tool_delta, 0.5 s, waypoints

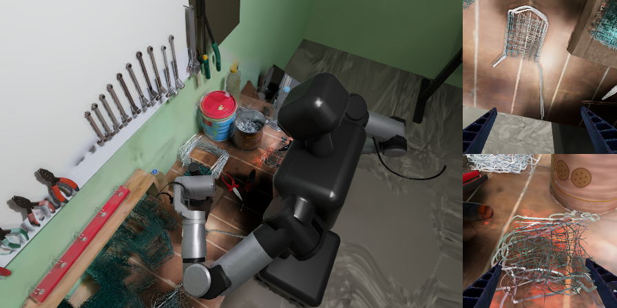R 253 1166 697, -85 49 21, 24 0 97, 96. L -99 1012 329, 1 100 0, 23 0 97, 98. Camera 1211, 0 85 53, 100 0 0

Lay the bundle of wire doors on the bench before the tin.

R477498517500500500484 L500500501500500500501
